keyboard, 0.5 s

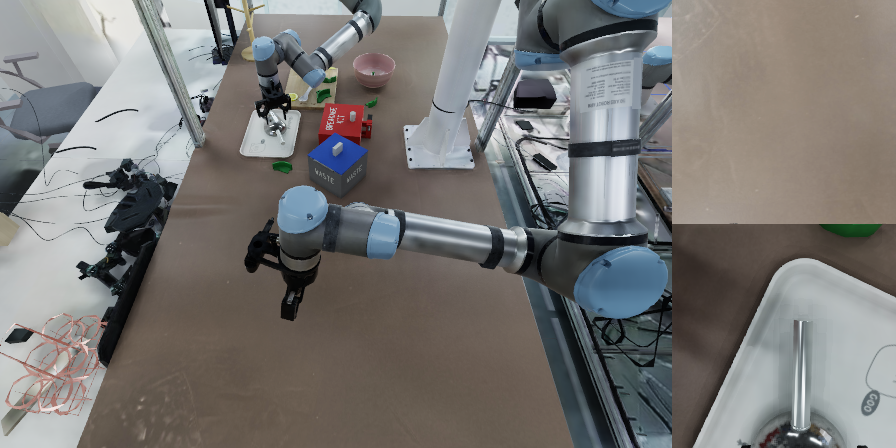R -251 922 1192, 0 100 0, -93 0 -37, 72. L -88 730 323, -11 99 -5, 24 7 97, 87. Camera 1005, 0 81 58, 100 0 0

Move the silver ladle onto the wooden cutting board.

R> d4 f17 s14 x31
